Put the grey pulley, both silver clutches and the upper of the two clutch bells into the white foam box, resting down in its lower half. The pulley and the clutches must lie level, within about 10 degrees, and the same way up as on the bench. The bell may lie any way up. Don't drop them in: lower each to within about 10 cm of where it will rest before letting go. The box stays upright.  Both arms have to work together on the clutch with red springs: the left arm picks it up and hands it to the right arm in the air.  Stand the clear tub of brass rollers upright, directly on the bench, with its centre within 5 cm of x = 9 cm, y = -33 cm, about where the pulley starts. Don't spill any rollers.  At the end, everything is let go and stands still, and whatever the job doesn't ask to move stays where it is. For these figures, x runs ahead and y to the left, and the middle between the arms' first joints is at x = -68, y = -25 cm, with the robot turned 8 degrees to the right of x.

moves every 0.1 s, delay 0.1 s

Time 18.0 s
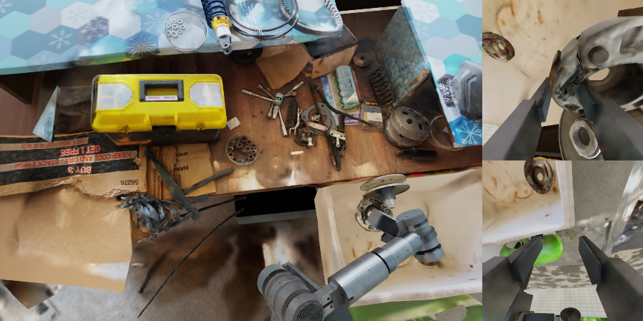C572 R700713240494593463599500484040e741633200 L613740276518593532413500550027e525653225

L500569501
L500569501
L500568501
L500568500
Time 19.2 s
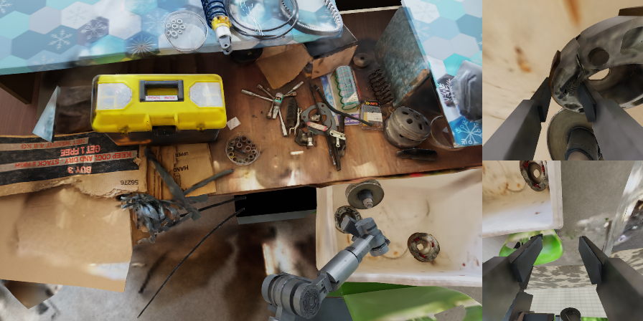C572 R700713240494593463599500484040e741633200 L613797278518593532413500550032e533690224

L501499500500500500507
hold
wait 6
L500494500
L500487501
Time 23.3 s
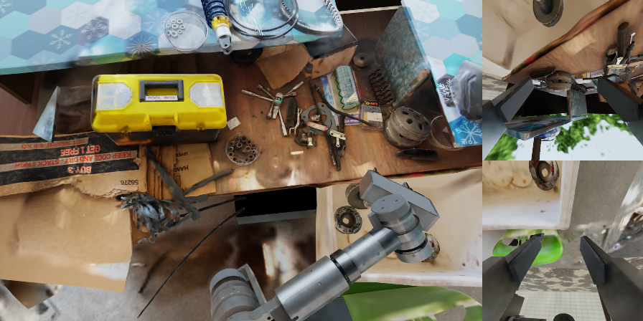C572 R693714239496595468600504500044e740632200 L595684298533574559413500549075e497632221

R449503493510468507505
R447504492511467508506
R448504492511467508505
R448503492511467508507
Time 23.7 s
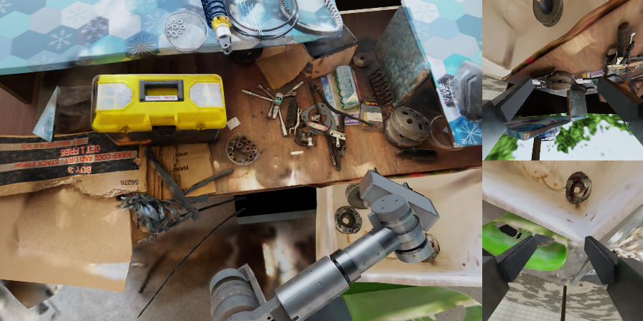C572 R671716237498598483588511547054e734629202 L595684298533574559413500549075e497632221

R447504492512467508506
R447505491511467508507
R446505491511467508505e478498508
R443511491509468507506e472502512
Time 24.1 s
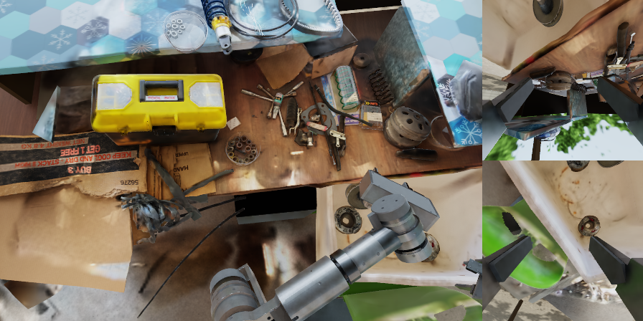C572 R648718236490599498552507585065e726629206 L595684298533574559413500549075e497632221

R443517490507469505505
R451521490504476503500
R460523491501482501500
R474518494500488500500
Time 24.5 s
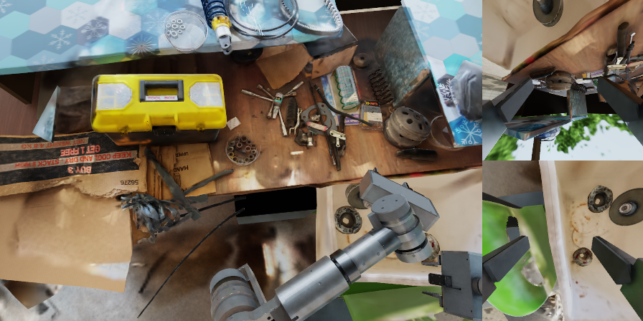C572 R626725233483599502513500599070e715633212 L595684298533574559413500549075e497632221

R484512496500493500500
R493506498500497500500
R498502498
hold
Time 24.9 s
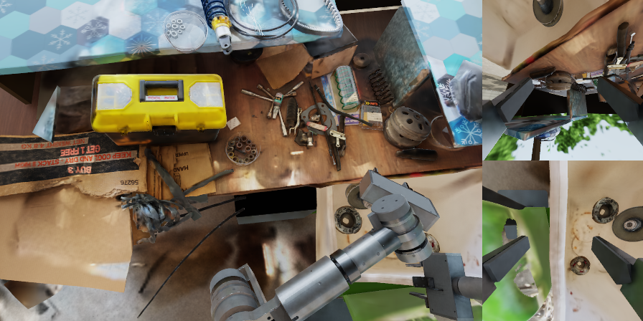C572 R621729232483599501503500600070e709636215 L595684298533574559413500549075e497632221

hold
R499505500
R498511499
R497523497500500500490
R496533496500500500490
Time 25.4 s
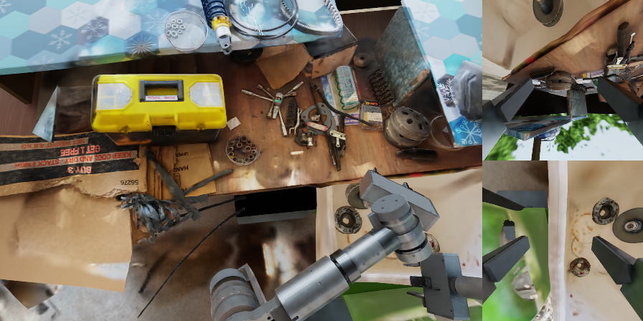C572 R619732232483598501503499600067e708638216 L595684298533574559413500549075e497632221

R497532496499500500490
R498528496499500500492
R499521497499500500494
R500515498499500499495
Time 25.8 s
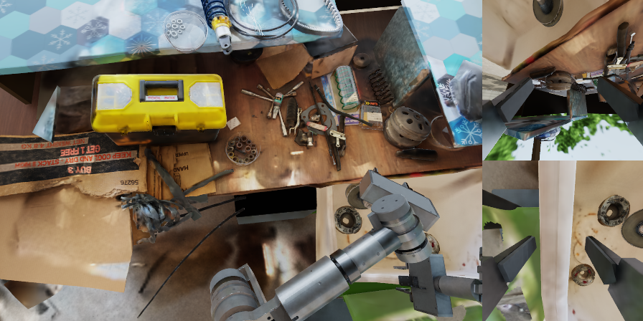C572 R618745231482598501503499600054e706644218 L595684298533574559413500549075e497632221

R500507500500500500460
R500502499500500500460
R501500500500500500479
R500500500500500500489
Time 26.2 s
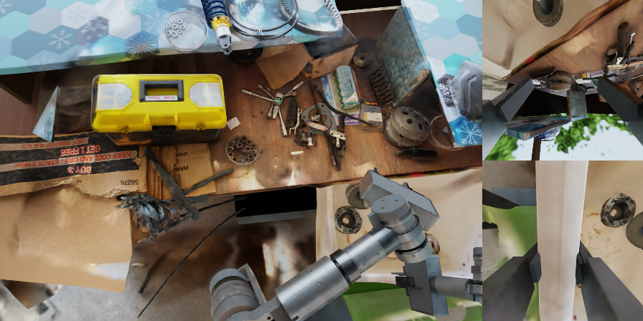C572 R618747231482598501503500600022e705645219 L595684298533574559413500549075e497632221

R500501500500500500489
R500500500500500500489
R503500496500499500490
R506500493500498500490
R508500491500497500490
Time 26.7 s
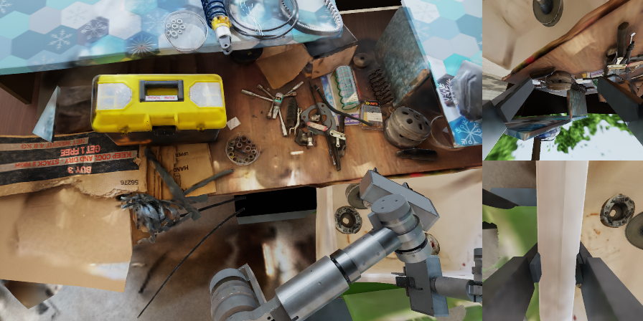C572 R618747231482598501502499600022e706645219 L595684298533574559413500549075e497632221

R508500489500497500490
R509500489500497499490
R509500489500497499490
R508500488499497500490
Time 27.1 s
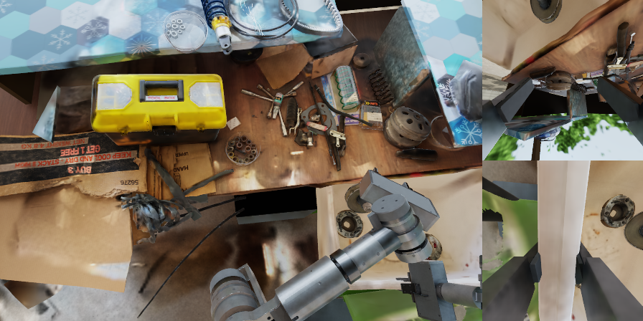C572 R622747226483598501495498600022e709644218 L595684298533574559413500549075e497632221

R509500488499497500490
R508500490500497500490
R507500491
R504500495
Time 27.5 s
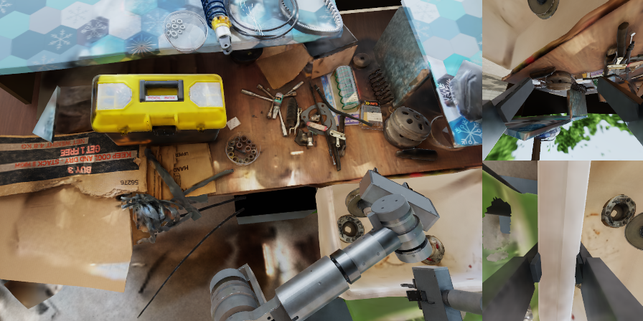C572 R625747222482598500491498600022e712643217 L595684298533574559413500549075e497632221

R502500498
hold
hold
R500500499499500500525
